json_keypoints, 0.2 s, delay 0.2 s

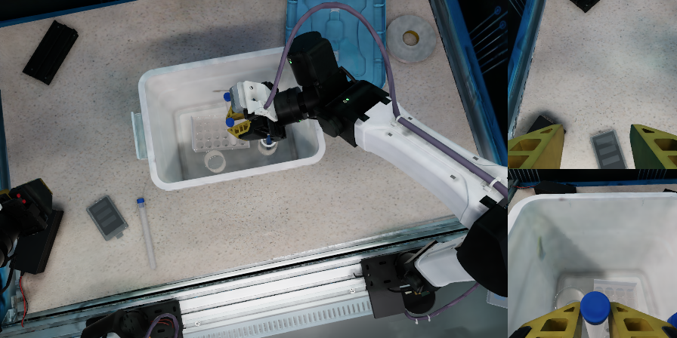R 348 13 182, 3 90 -43, 100 -3 1, 14. L 290 373 231, 66 9 -75, 14 -99 1, 42. Camera 172 13 761, 15 -3 -99, -20 -98 0
{"right": {"points": [344.5, -95.4, 234.3, 331.5, 13.2, 182.0, 365.3, 12.1, 182.3]}, "left": {"points": [210.9, 362.6, 320.3, 294.5, 342.1, 231.1, 286.0, 403.6, 230.6]}}

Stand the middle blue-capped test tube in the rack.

{"right": {"points": [346.8, -93.6, 210.8, 337.2, 14.7, 158.1, 364.6, 13.7, 158.1]}, "left": {"points": [211.0, 362.6, 320.4, 294.7, 342.1, 231.3, 286.2, 403.6, 230.8]}}
